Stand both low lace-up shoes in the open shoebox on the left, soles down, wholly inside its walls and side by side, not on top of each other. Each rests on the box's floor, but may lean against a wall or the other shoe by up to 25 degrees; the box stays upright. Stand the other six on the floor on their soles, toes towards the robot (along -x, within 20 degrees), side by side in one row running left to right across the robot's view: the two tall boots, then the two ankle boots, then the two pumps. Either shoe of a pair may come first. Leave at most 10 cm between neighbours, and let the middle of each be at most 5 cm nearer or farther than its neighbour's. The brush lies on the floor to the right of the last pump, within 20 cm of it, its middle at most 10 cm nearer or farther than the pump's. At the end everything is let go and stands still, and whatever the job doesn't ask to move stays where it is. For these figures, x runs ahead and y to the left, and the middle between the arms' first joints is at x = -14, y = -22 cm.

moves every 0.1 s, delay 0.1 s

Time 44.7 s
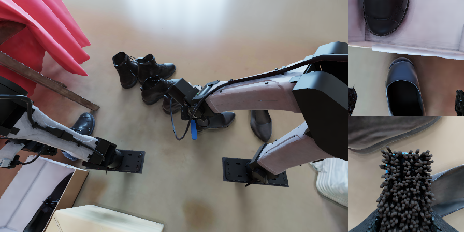C563 R513640325499591541600499504037 L368635283492597478402496518093

R528496496498498501490 L513512526502490494500
R539498494497499501490 L513515532502490494500
R528498495497498501490 L513513526502492494500
R527499496497498500490 L511516518502493494500
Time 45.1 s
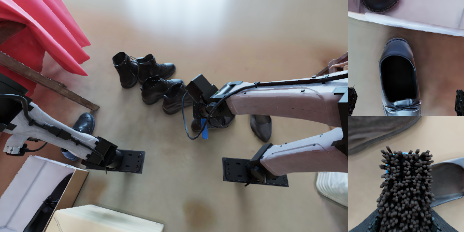C563 R524637324499591542600501501037 L368637293492598480401494513093

R529501496497497500490 L510520511501493494500
R539501495497498500490 L508525512501495494500
R529501495497497500490 L506521511502496496500
R526501496497496500490 L504515508502497497500
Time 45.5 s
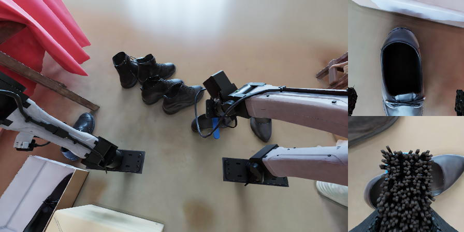C563 R536636324501591541600500497037 L370641297495598480400497509093

R528503498497496500490 L504510503502497497500
R537504498496497501490 L506509501501498496500
R526503498497496501490 L507509501500498496500
R524503499497494501490 L507509500500498495500
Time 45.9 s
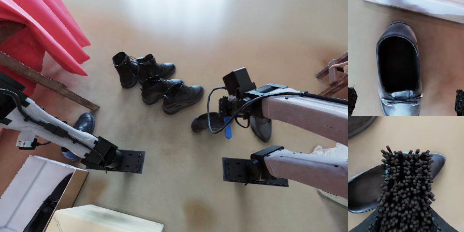C563 R549636324503591540600499493037 L369642299494598482400495508093

R525504500498494501490 L507508500500498496500
R535505501498496502490 L505505500500499497500
R524504501499495502490 L503502499
R521505504499493502490 L502501499
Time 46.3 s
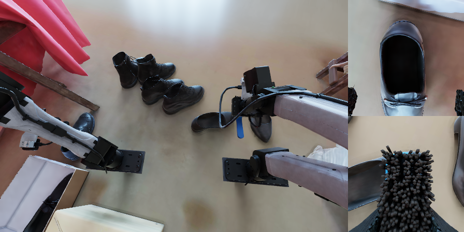C563 R561637324506592538599498490037 L370644299497598482400498506093

R523505506500492502490 L502501499
R532507509500494502490 L502501499
R522507510500494502490 L502500499
R521506515502493503490 L502500499
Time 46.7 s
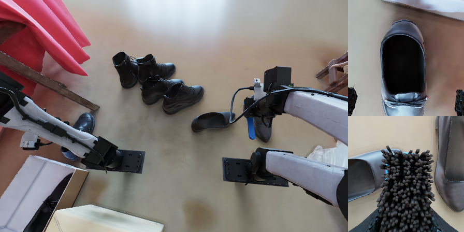C563 R572639322507594534599497488037 L370644299497598482400498506093

R525504521504493503490 L502500499
R536504525506495502490
R527499527507494501490 L502500499
R527499531509493501490
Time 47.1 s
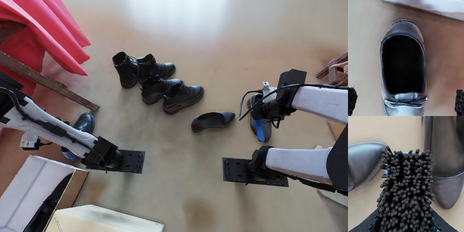C563 R582643321506595530599498487037 L370644299497598482400498506093

R530501532508493501490 L502500499
R539506531508495501490
R530504528508495501490
R529505529508494500490
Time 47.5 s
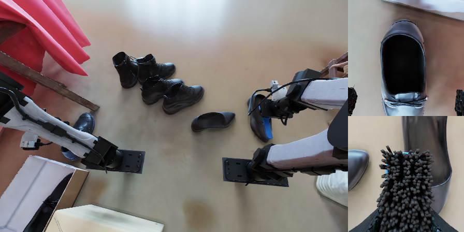C563 R592645324506595530599498487037 L370644299497598482400498506093

R531507531508494500490
R539512532508495501490
R532509529508496500490
R531510529508495500490
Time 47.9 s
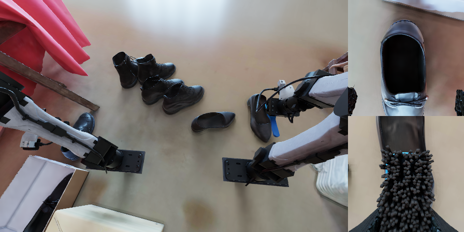C563 R601649328506595531599498487037 L370644299497598482400498506093

R531513530508495500490
R538518531508496501490
R530515526508496501490
R529516526508495501490
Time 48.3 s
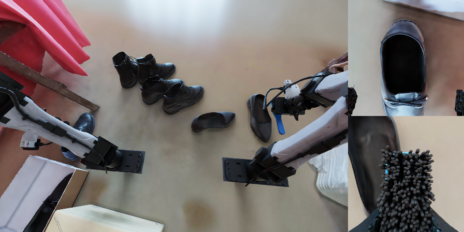C563 R611654332506595532599498487037 L370644299497598482400498506093

R529519527508495500490
R535525530508495501490
R527520525508496501490
R525522524508496501490
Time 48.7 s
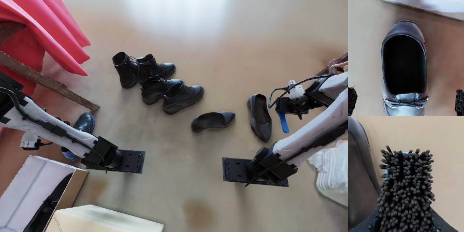C563 R620660336506594533599498488037 L371644299498598482400499506093

R523524524508495501490
R522526524507495501490
R518528520507496501490
R512526517507496501490
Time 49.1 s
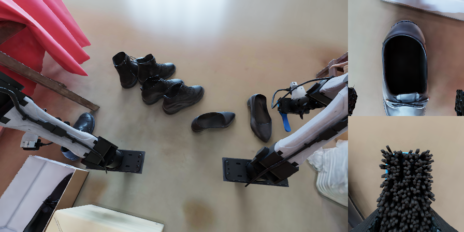C563 R627666340506594534599498489037 L371644299498598482400499506093

R509522516507496501490
R506521514507497501490
R505518513507497501490
R504518513506497501490
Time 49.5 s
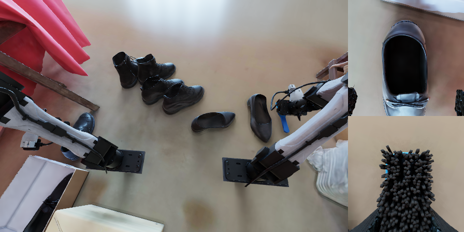C563 R629672341506594535599498489037 L371644299498598482400499506093

R503517512506497501490
R503515512506497501490
R502515512506497501490
R502516511506497502490
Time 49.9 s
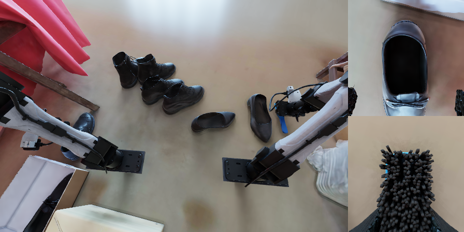C563 R629675341506593535599498489037 L371644299498598482400499506093

R502517511506497502490
R502514511506497502490
R502511511506497502490
R502508511506497502490
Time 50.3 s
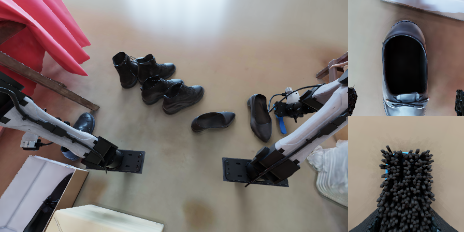C563 R629677341506593535599498490037 L371644299498598482400499506093

R502508511506497501490
R501508510505497502490
R500509509505497502490
R499508507504498502490
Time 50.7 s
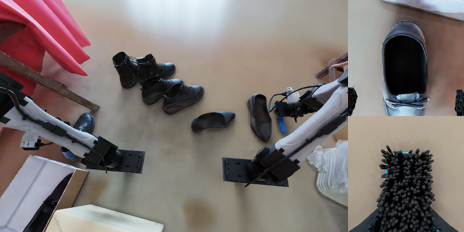C563 R630677342506593537600498490037 L371644299498598482400499506093

R499504505503499501490
R500500504
R500500503
hold
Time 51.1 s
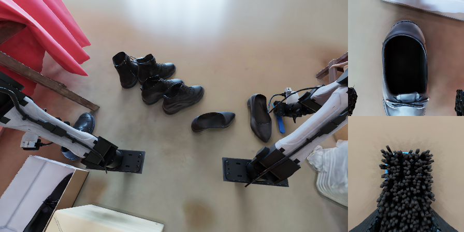C563 R630679344504592540600499491037 L371644299498598482400499506093

hold
hold
hold
R499500500500500500530 L507503498500503503460
R500500500500500500530 L515507496501507505460
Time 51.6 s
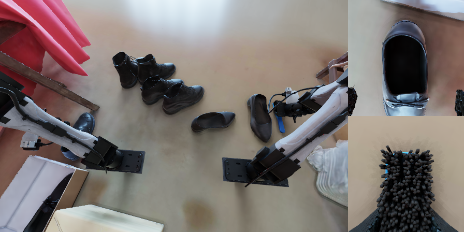C563 R630679344504592540600499492037 L371644299498598481400499506085

R500500500500500500527 L520514496502509509469
L512515501505511515491
R499491495 L498521506505509517495
R499483491 L487525510505506516500
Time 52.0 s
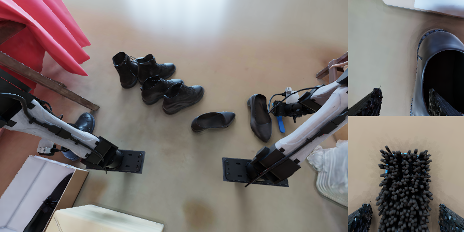C563 R630679344504591540600499492065 L385651294498598479401501513046

R498469486 L475526511505503515500
R497456481 L473528509504502512500
R498456485 L477522507503502509500
R498457488 L477521504503502508500
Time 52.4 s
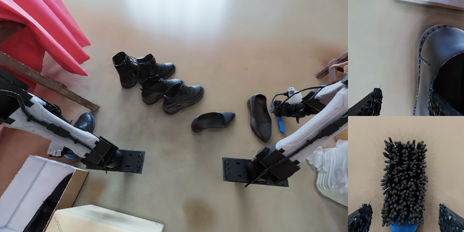C563 R630673341505591540600499491065 L385658295491598481401494515046

R493463487 L479526503503502507500
R489474485497500504500 L478530503503502507500
R489482487497500504500 L477533503504502507500
R490490489498500503500 L476534505505502508500
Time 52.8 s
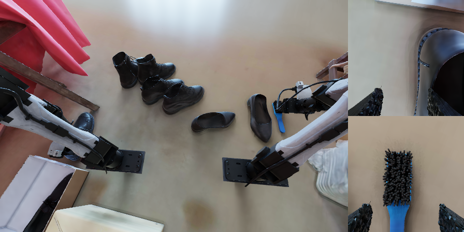C563 R632664341506591542600497492065 L384659294491597479402494516044

R500500500500500500500 L500500500500500500500
R500500500
L501497500
L501499500
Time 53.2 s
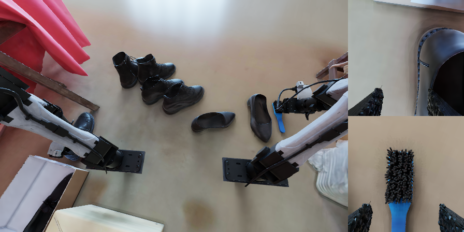C563 R631663341506591542600498492065 L385659294491597479402494517044

L501498499
R498500498
R498500498
R498500498 L505496506500504498531
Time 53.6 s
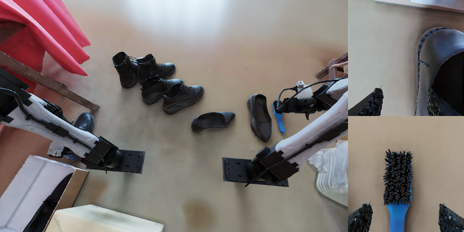C563 R632663341506591542600497492065 L385659294490597479402494517044

R498501498 L509493512501508498531
R498501498 L511488525503515498517
R498500498 L511484535505520498500
L516480540506524495500
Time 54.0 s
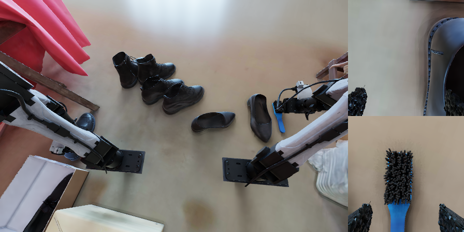C563 R631663341506591542600497492065 L389658297492597478403498526075

L517479542507526494500
L509483532506518495500
L509483534507519496500
L512482537508521495500
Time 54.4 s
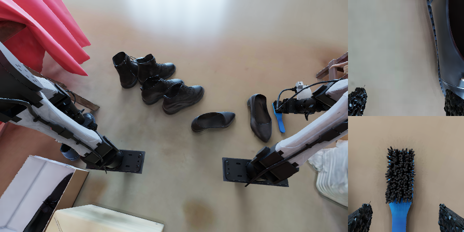C563 R631664340506591542600498492065 L395653306493598483411502546075

L516480545510526496500
L516478550511528497500
L517478550510528498500
L518478549509529498500
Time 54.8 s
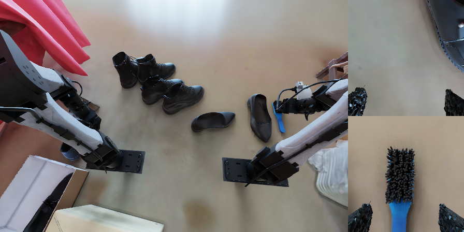C563 R631664340506591542600498492065 L401650317494599489425503566075

L518478549508529498500
L518477549508529498500
L518477550508529498500
L519478549507529498500
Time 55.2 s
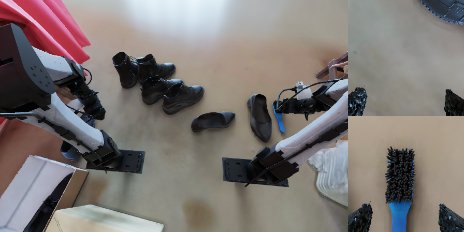C563 R631664340506591542600498492065 L407645329493600495447500585075

L520480548506529497500
L521482547504529497500
L522485545503530497500
L523486545503530497500
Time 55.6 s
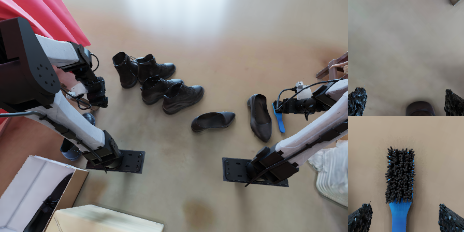C563 R631664340506591542600498492065 L413639343493600502472496596075

L523485545503531496500
L523485546503531496500
L524485546503531496500
L525485545503531496500
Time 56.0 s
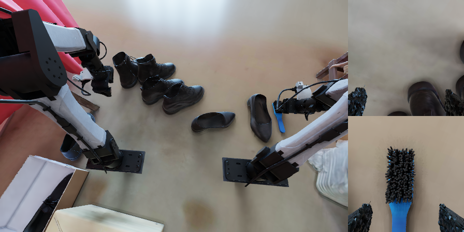C563 R631664340506591542600498492065 L420634355496600505500495600075

L525486544502531496500
L525486544502531496500
L525486544502532496500
L526487543502532496500
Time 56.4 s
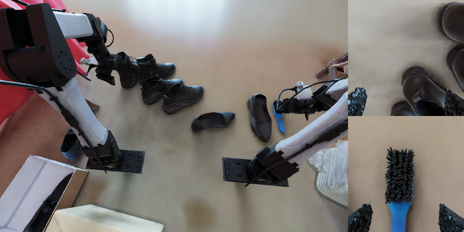C563 R631663340506591542600497492065 L427630368499600507527494596075

L527487543502532496500
L527487543502532496500
L527489541501532496500
L524490537501530496500
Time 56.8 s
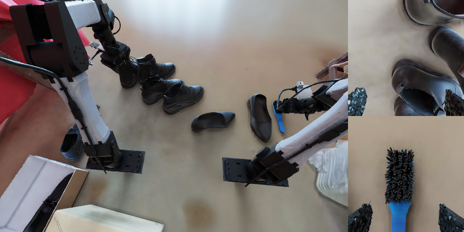C563 R631663340506591542600497492065 L434625381502600508553492584075

L520494527500524496500
L517496522500521496500
L516497519500518496500
L515498521501517496500
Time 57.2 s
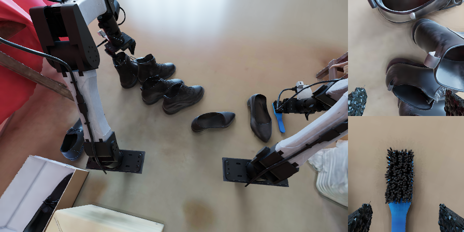C563 R631663340506591542600497492065 L438622389505600506570492571075

L515499519501515496500
L513500516501513497500
L512501514501511497500
L511502514501510497500
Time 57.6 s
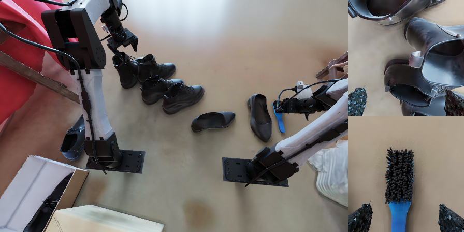C563 R631663340506591542600497492065 L441621393506600505577492563075

L511503515502510496500
L511504515502510496500
L511504514502509496500
L510503513502507496500
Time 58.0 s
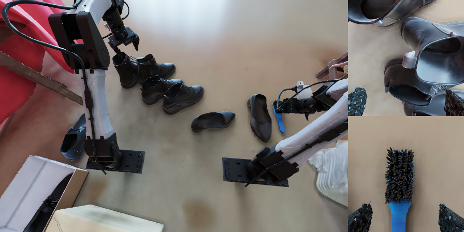C563 R631663340506591542600497492065 L442621395507600504581492558075

L509503510502506497500
L508503509502505497500
L507503509502504497500
L507503510503504497500
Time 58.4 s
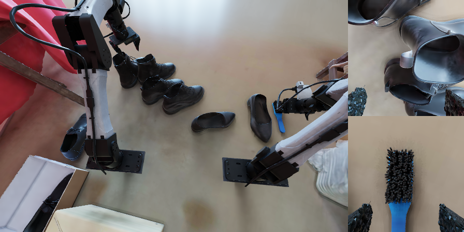C563 R631663340506591542600497492065 L443621395507600503582493557075

L507504511503504497500
L506504509503503497500
L505502508503502498500
L503500507503501498500
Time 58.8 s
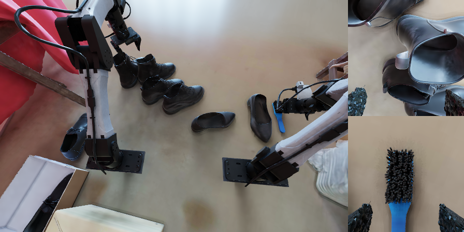C563 R631663340506591542600497492065 L444622396509600502583491554075

L501499507503500499500
L500499507
L499500506
L499500504
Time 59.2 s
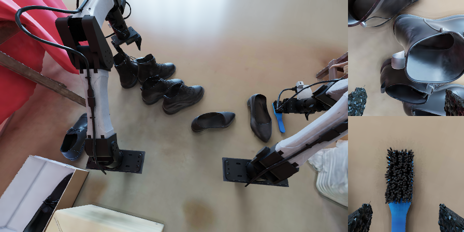C563 R631663340506591542600497492065 L445622397510599503584490554075

L499500502
hold
hold
hold
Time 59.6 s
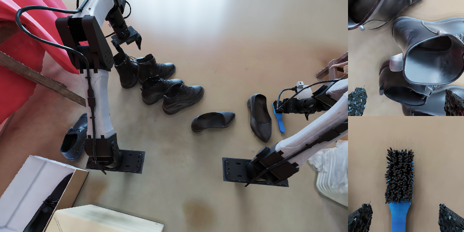C563 R631663340506591542600497492065 L445622398510599505584489553075

hold
L500512500
L500524500500498500500
L500536499
L501537500
L502527506503498500500
